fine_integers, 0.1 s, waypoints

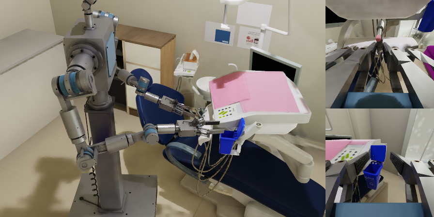R 635 -210 1180, 97 22 -10, 22 -97 -1, 59. L 525 147 1000, 93 -15 -33, -17 -98 -4, 17. Base. Camera 403 -1509 2172, -3 82 -56, 100 4 0
63540,-21002,118006,-22036,-2374,-19962,5855,52493,14700,99952,24984,-2488,17756,1696,0,0,0

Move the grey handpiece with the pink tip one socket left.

63514,-21000,118021,-21982,-2513,-20108,6004,54959,14177,96370,24297,-2202,18585,0,-1,-1,2
